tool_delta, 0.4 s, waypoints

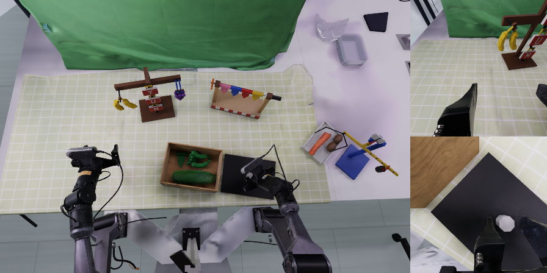R 247 1007 154, -22 92 31, 81 0 59, 47. L -320 853 221, -3 57 82, 100 -1 4, 96. Camera 1045, 5 95 30, 100 -6 0

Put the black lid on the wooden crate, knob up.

R499500510501499499499 L500500499500500500501
